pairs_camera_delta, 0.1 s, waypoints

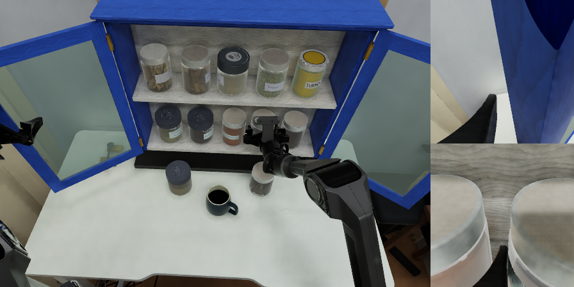R 159 -51 998, -4 -50 86, 100 -2 3, 80. L -472 -62 696, 12 -47 87, 97 23 -1, 99. Camera 965, 0 -62 -79

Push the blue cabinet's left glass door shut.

R: position x=+0 y=+0 z=+0 rotation rx=-0.8 ry=-0.3 rz=-0.3 grip=-27 | L: position x=+20 y=+24 z=-19 rotation rx=+0.1 ry=+0.4 rz=-0.1 grip=+1
